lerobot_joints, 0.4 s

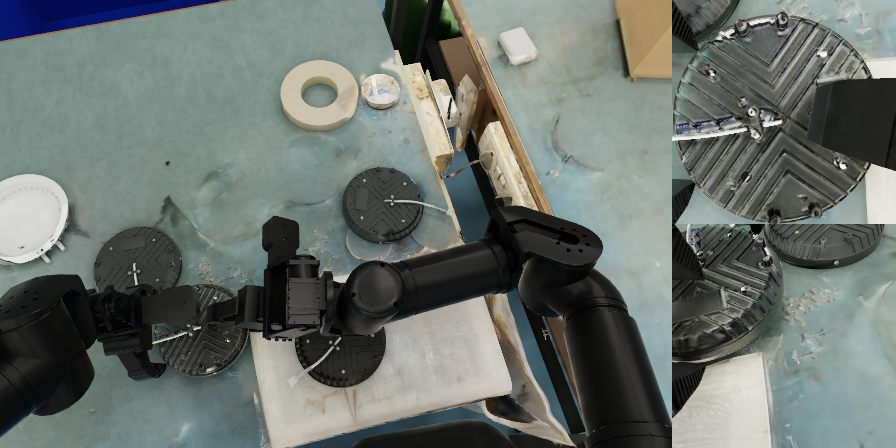R joints 108 -162 -95 -113 -158 -15 -61, 353 183 33, 12 55 -83, -18 -81 -56, 64. L joints 26 124 12 -127 43 30 -45, 362 308 6, 0 -10 -99, -100 6 0, 94. Camera 155 54 889, 36 -9 -93, -23 -97 0
{"right_j1.pos": 108.2, "right_j2.pos": -162.4, "right_j3.pos": -95.5, "right_j4.pos": -113.1, "right_j5.pos": -158.1, "right_j6.pos": -14.6, "right_j7.pos": -61.1, "right_grip.pos": 68, "left_j1.pos": 26.3, "left_j2.pos": 123.6, "left_j3.pos": 11.9, "left_j4.pos": -126.7, "left_j5.pos": 43.0, "left_j6.pos": 30.1, "left_j7.pos": -44.5, "left_grip.pos": 100}

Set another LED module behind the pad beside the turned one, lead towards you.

{"right_j1.pos": 106.8, "right_j2.pos": -161.2, "right_j3.pos": -97.1, "right_j4.pos": -107.8, "right_j5.pos": -160.0, "right_j6.pos": -6.8, "right_j7.pos": -58.7, "right_grip.pos": 65, "left_j1.pos": 29.2, "left_j2.pos": 124.3, "left_j3.pos": 18.2, "left_j4.pos": -128.2, "left_j5.pos": 54.7, "left_j6.pos": 39.4, "left_j7.pos": -37.7, "left_grip.pos": 100}
